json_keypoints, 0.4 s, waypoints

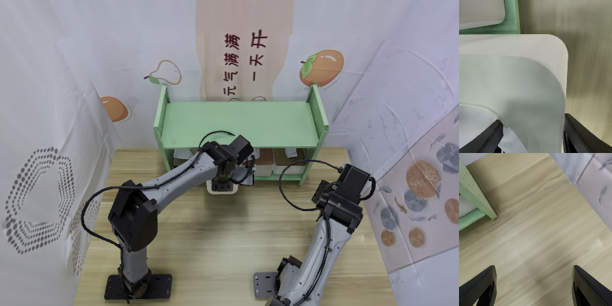R 199 -362 232, 50 -34 -79, -55 -83 1, 63. L 305 -32 150, 31 1 -95, -95 2 -31, 44. Camera -135 -37 951, 57 -2 -82, -2 -100 1
{"right": {"points": [138.7, -320.7, 326.8, 222.2, -326.9, 231.3, 176.3, -396.3, 231.9]}, "left": {"points": [268.2, -33.4, 264.3, 274.6, -31.6, 140.3, 335.8, -32.6, 160.1]}}

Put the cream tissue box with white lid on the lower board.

{"right": {"points": [138.6, -320.7, 326.7, 222.2, -326.6, 231.2, 175.9, -396.4, 231.7]}, "left": {"points": [268.4, -34.0, 264.1, 293.0, -33.1, 146.0, 317.8, -33.5, 154.0]}}
